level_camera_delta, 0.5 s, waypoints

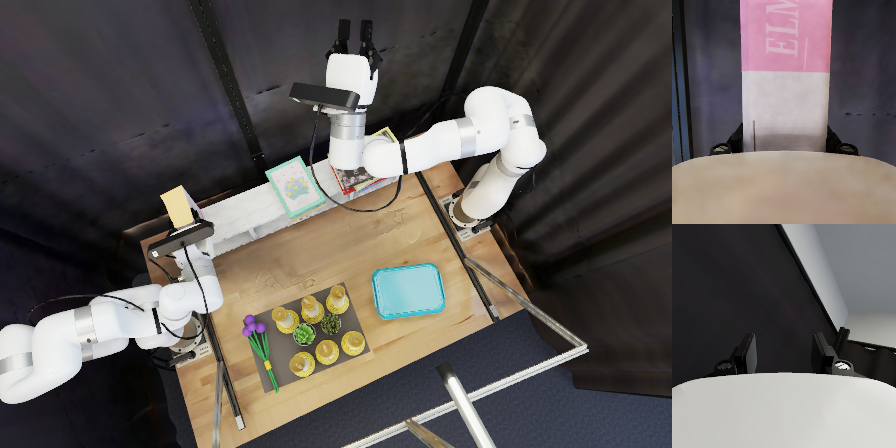R 40 696 666, 6 -67 74, 77 -44 -46, 49. L -446 1153 405, -40 21 89, -91 0 -41, 57. Camera 1481, 0 95 31, 100 0 0

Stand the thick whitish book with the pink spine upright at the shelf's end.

R500500500500500500501 L500502500499500500519
